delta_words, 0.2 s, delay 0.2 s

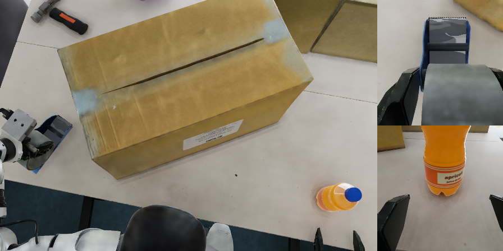R 361 865 -17, 6 17 98, 100 0 -6, 82. L -365 812 210, 30 84 45, 83 -1 -56, 57. Camera 919, 0 96 29, 100 0 0

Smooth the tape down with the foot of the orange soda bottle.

R right 0 tipaway 0 L right 37 up 35 near 15 tipaway 1 cw 20 tipleft 1 close 40
